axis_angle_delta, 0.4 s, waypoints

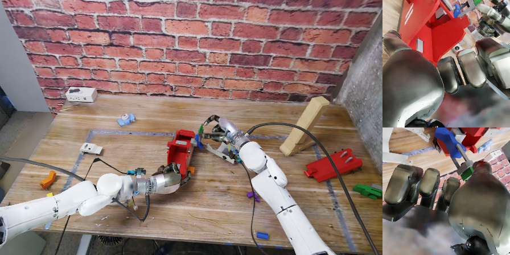R 690 -32 154, 25 84 -48, -95 30 2, 45, tips -4 -133 248, -1 -187 249, 12 -136 156, 36 -137 150, 50 -146 133. L 573 74 59, 96 -12 -26, -13 -99 -1, 93, tips -54 120 230, -54 228 225, -16 150 130, 6 152 125, 21 163 111. Camera 35 -25 880, 68 4 -74, 7 -100 0

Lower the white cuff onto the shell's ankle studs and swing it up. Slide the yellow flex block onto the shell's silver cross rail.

right position: -0.2 0.5 0.2; rotation: 0.53 -0.20 0.82 0.7; gripper: 4.7; thumb: 0.0 -0.1 0.0; ring: 0.0 0.0 0.0
left position: 0.3 -0.3 0.7; rotation: -0.63 -0.77 -0.07 0.9; gripper: 9.6; thumb: 0.0 0.0 0.0; index: 0.0 0.0 0.0; middle: 0.0 0.0 0.0; ring: 0.0 0.0 0.0
